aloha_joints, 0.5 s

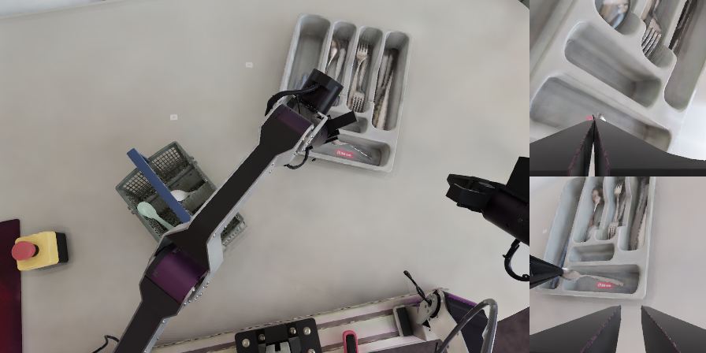R joints -30 50 48 -54 -27 1, 226 -341 218, 64 11 -76, -27 -90 -35, 15. L joints -46 148 136 -50 11 -54, 391 -181 92, 20 -47 -86, 1 -87 48, 2. Camera 147 -1 762, 26 -5 -96, -19 -98 0
[-0.807, 2.582, 2.376, -0.871, 0.196, -0.941, 0.03, -0.530, 0.877, 0.835, -0.937, -0.466, 0.012, 0.17]

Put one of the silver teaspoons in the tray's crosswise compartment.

[-0.805, 2.601, 2.292, -0.759, 0.237, -0.987, 0.00, -0.530, 0.877, 0.835, -0.937, -0.466, 0.012, 0.19]
